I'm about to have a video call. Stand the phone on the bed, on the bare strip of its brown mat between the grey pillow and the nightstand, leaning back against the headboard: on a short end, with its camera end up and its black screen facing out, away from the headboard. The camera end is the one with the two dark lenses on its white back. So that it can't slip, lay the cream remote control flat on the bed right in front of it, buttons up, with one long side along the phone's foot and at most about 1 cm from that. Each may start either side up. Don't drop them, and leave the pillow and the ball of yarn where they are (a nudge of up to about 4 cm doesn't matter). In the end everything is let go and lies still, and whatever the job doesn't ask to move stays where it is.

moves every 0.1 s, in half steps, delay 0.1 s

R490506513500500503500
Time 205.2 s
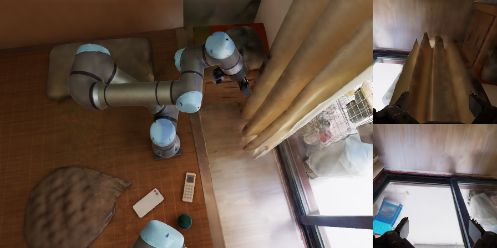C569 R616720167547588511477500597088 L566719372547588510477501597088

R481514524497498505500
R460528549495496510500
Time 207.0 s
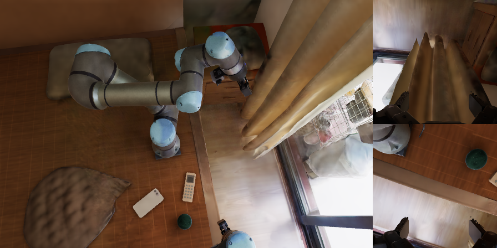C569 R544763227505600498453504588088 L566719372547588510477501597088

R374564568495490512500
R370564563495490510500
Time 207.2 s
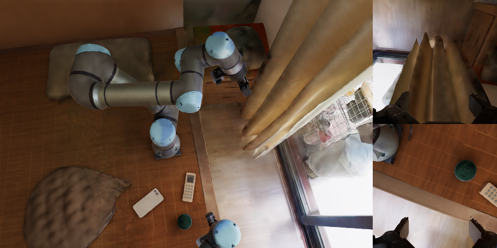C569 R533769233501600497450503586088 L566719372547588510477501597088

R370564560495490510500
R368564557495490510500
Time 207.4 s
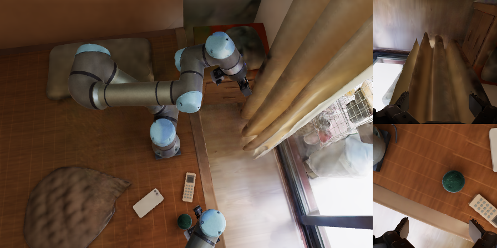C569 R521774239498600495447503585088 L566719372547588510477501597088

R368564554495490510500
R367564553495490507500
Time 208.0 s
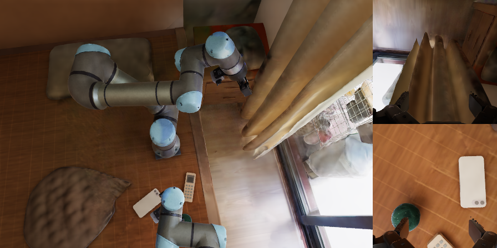C569 R486791253492599492439502579088 L566719372547588510477501597088

R367568544498492504500
R390576531500494503500
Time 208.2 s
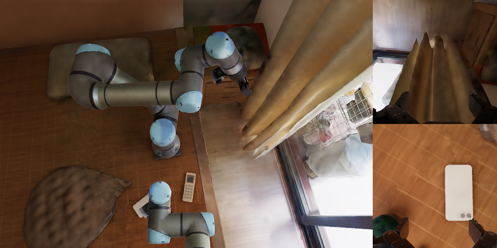C569 R474797258491599491437501578088 L566719372547588510477501597088

R410578521500494503500
R450570506
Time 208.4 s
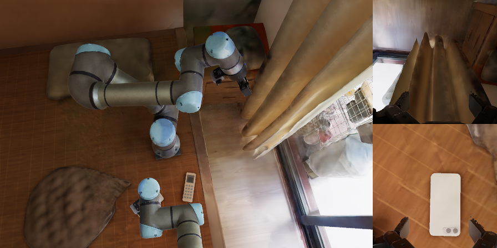C569 R462806261490599491435500576088 L566719372547588510477501597088

R472562498
R492534496
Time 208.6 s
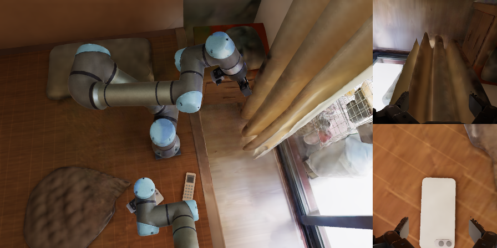C569 R459810261489599490435500576088 L566719372547588510477501597088

R496516498
hold
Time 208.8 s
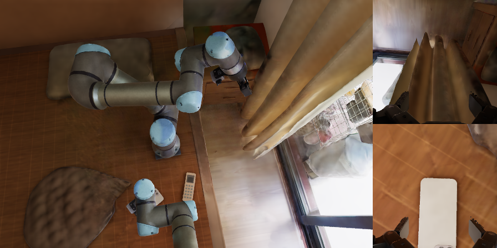C569 R459813261489599490435500576088 L566719372547588510477501597088

hold
R493512495
R487522490500502500500
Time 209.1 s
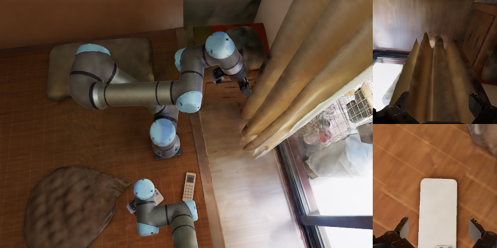C569 R459813261489599490435500576088 L566719372547588510477501597088

R481534484500504500500
R481536484
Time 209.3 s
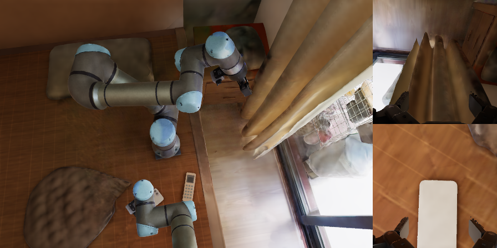C569 R457816260489599491435500576088 L566719372547588510477501597088

R487538488
R492536494
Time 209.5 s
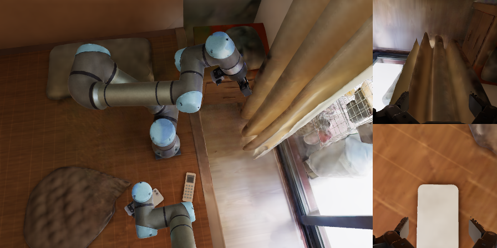C569 R456819259489599491436500577088 L566719372547588510477501597088

R496530495
R497524497
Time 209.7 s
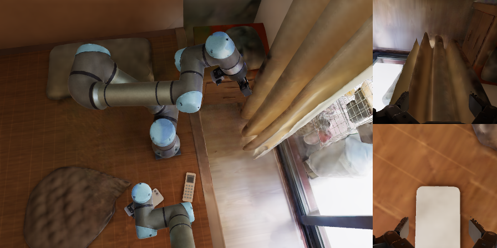C569 R455823258489599491436500577088 L566719372547588510477501597088

R497516497
R499512498
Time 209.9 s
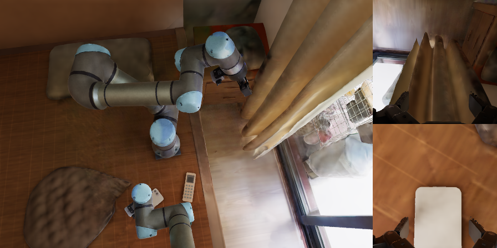C569 R455824258489599491436500577088 L566719372547588510477501597088

R499506498
R502504499
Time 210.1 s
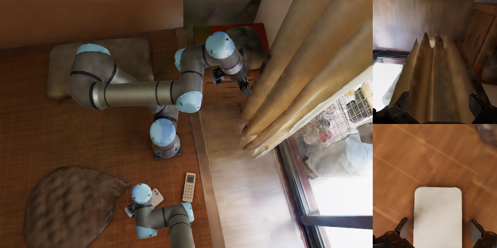C569 R455825258489599491436500577088 L566719372547588510477501597088

hold
hold
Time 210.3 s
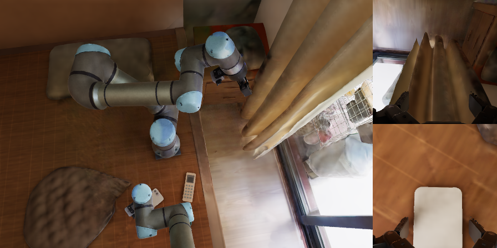C569 R455825258489599491436500577088 L566719372547588510477501597088

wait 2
R500500500500502500460
R500500500500502500460
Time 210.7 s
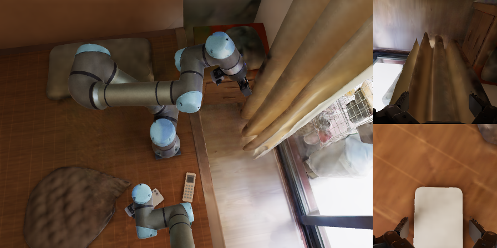C569 R455825258489599491436500577087 L566719372547588510477501597088

R500500500500502500460
R500500500500500500460
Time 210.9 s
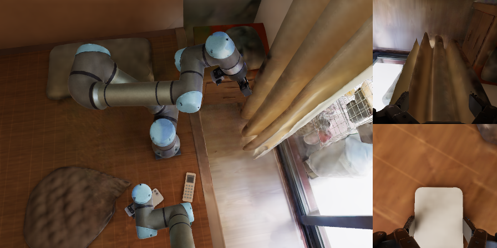C569 R455825258489599491437500578072 L566719372547588510477501597088

R500500500500500500460
R500500500500500500460
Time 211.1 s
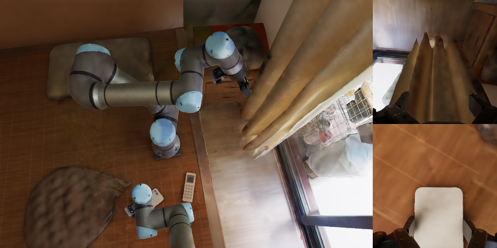C569 R455825258489599491437500578072 L566719372547588510477501597088

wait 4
R500488500 L491506508497504503500
R500476500 L482512516494510505500
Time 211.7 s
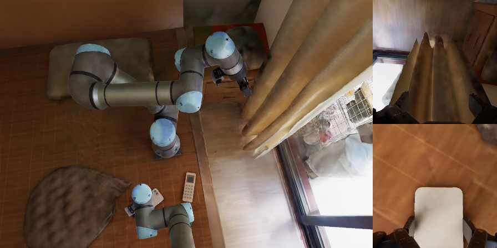C569 R455825258489599490437501577072 L566719372547588509477502597088

R502446509503498500490 L463524534487518509500
R503426519 L452532546482524510500
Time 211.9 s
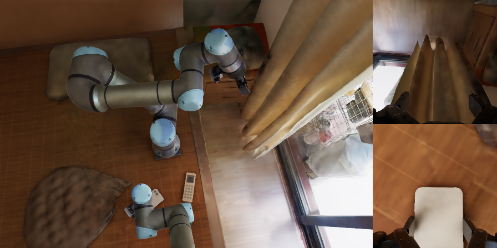C569 R455823258489599490437501577072 L564720374545589506481503598088

R509394545513496502490 L441540558479528510500
R516378562518494503490 L439544557479530510500
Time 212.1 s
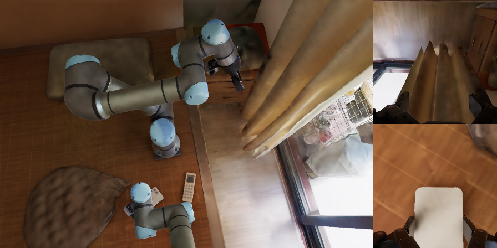C569 R455816259489599491436500577072 L559723378543590497488509599088

R524368581527490504490 L442544555480528507500
R528372586527488504490 L448540550480524504500
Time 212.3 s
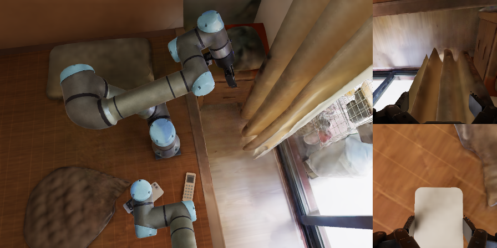C569 R457802267488599499434493575072 L552728384538591485499517599088

R532376591528488505490 L452536546481520503500
R534376592528488505490 L452534543483520501500
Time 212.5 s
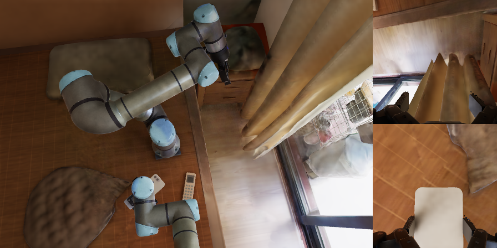C569 R460794273487599505432487572072 L549731387537590479504521598088

R535380597528488505490 L451536544482520500500
R534382599529488504490 L451538544480520498500
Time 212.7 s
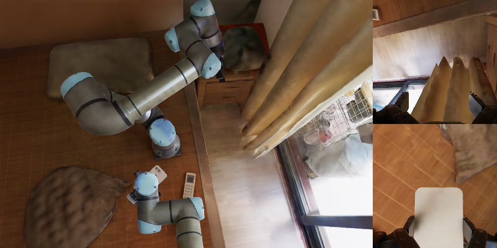C569 R463783281485598513430480568072 L545734391535589471510527596088

R535388606528488505490 L448540547479518497500
R535392609528488505490 L447540545481520496500
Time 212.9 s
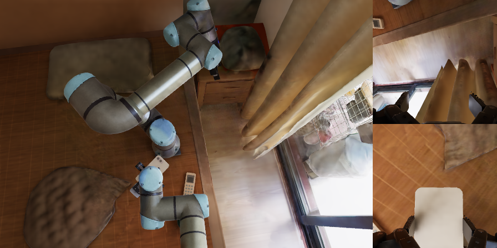C569 R466773290483596521427473563072 L540738395533587464516533593088

R537400618526488506490 L444540548479520494500
R538408620528488505490 L445540547479520494500
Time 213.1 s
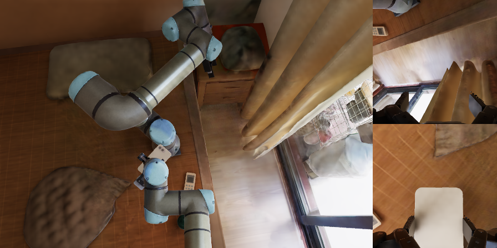C569 R470761303480593530425465557072 L534742400532583454524539589088

R539414627528486505490 L441542548478518493500
R539420627528486505490 L439542546479518491500
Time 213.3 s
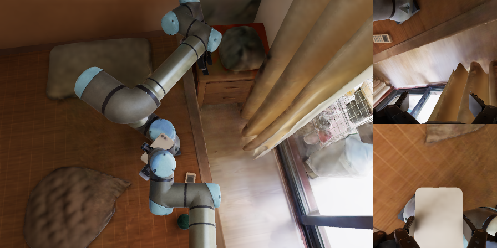C569 R473755311478591535424461552072 L530745404531580449529544585088

R540430634528484508490 L438544547478518490500
R541440635528484508490 L435544547478518490500
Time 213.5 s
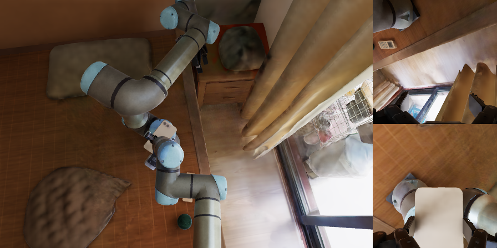C569 R476749323474587542423455545072 L525749408530576442535548580088

R539458645529484507490 L431548548475518489500
R536472648529484507490 L428548548475520489500
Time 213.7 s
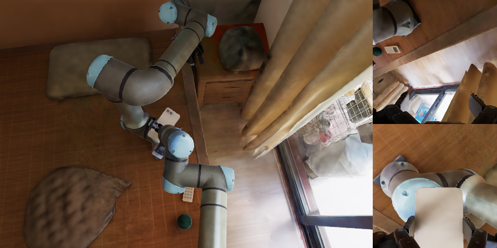C569 R480744335470582548422450537072 L519753412529570435541553575088

R530500650531482508490 L427550546474520488500
R528516647531482508490 L424550546476520487500
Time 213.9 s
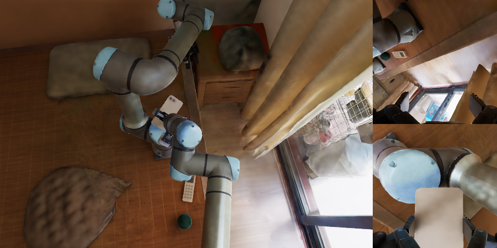C569 R483742348465577553421445528072 L512757416527564428547557568088

R519542644529482507490 L424552546474518485500
R515554639529482507490 L422552548474520485500
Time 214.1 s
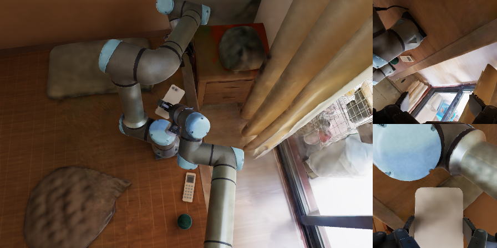C569 R486745365459569559422440516072 L504763421524555420555560558088

R509574631529482507490 L425550545474518485500
R504584625529482507490 L427548541476518487500
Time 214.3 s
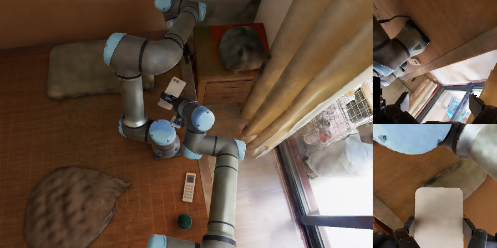C569 R487751377454563563422437506072 L497768425521547414561562549088

R498598615531484505490 L437544527477516488500
R494604610531484505490 L443542517480514488500
